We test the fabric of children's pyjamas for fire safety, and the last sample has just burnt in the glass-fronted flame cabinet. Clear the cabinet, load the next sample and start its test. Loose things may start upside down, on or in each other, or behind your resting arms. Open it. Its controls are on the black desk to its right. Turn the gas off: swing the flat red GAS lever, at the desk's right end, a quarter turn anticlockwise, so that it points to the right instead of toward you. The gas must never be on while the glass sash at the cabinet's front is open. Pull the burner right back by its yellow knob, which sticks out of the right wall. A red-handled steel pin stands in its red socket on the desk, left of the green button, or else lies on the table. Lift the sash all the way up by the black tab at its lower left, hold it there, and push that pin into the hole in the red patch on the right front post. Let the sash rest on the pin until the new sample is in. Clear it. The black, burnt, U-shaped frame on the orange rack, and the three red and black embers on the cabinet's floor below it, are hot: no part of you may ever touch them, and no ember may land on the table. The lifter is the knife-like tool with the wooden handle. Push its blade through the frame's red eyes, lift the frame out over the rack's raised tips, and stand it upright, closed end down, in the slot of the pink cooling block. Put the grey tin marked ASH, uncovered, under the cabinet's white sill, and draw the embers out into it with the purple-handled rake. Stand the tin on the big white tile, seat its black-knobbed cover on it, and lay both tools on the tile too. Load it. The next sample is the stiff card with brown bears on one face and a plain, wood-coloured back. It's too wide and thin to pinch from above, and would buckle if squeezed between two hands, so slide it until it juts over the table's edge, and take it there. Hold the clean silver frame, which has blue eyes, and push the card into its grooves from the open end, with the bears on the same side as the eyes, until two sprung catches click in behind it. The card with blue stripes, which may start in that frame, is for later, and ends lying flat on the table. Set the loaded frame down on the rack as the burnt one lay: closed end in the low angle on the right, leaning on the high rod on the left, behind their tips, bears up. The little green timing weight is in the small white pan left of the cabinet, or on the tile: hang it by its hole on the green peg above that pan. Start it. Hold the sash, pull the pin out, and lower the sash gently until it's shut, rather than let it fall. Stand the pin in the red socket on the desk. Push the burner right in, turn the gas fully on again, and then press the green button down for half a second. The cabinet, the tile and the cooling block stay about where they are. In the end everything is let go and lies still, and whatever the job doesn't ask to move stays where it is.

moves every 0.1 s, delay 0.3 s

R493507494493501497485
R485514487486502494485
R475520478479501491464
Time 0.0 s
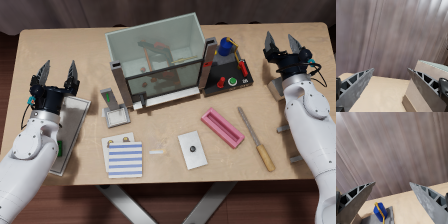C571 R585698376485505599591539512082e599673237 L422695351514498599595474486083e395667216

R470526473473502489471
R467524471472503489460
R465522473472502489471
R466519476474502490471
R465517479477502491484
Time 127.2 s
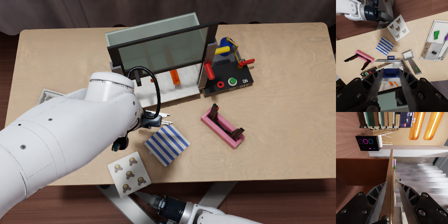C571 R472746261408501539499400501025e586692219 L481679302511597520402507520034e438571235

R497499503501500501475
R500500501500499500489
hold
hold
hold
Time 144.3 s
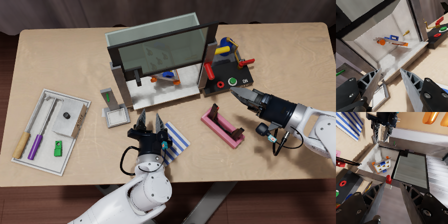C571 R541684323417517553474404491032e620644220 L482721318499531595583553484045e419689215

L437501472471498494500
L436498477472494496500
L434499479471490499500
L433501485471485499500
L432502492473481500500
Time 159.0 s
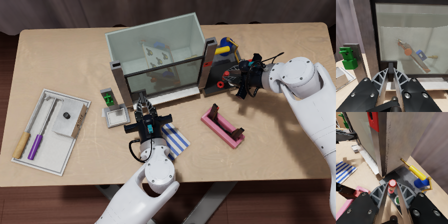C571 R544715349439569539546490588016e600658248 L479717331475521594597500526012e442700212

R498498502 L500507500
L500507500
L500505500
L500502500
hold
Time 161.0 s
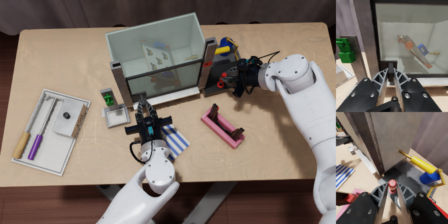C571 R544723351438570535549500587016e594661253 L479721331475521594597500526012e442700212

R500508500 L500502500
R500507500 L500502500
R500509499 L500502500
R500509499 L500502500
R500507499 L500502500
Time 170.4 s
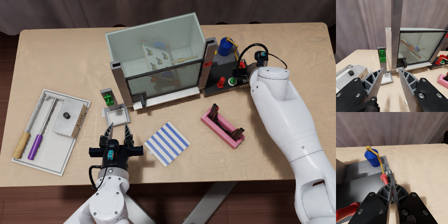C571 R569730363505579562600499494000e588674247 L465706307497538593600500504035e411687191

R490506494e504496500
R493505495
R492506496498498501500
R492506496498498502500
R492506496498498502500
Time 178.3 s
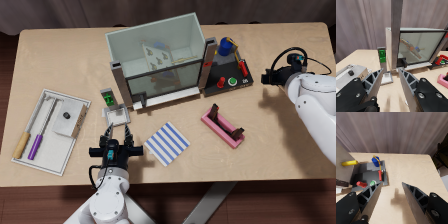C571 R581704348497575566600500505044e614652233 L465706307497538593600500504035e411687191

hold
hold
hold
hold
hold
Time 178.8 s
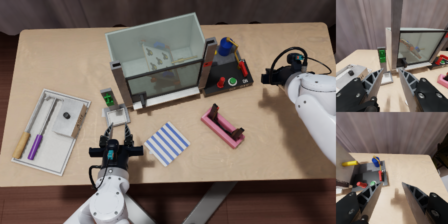C571 R581704348497575566600500505044e613652233 L465706307497538593600500504035e411687191

hold
hold
hold
hold
hold
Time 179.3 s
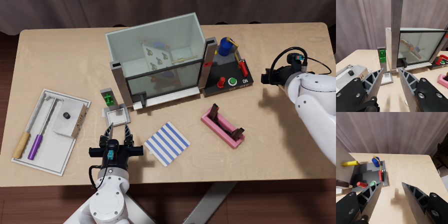C571 R581704348497575566600500505044e613652233 L465706307497538593600500504035e411687191

hold
hold
hold
hold
hold
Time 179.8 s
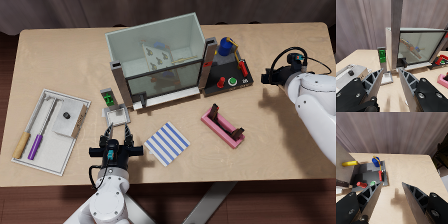C571 R581704348497575566600500505044e613652233 L465706307497538593600500504035e411687191

done
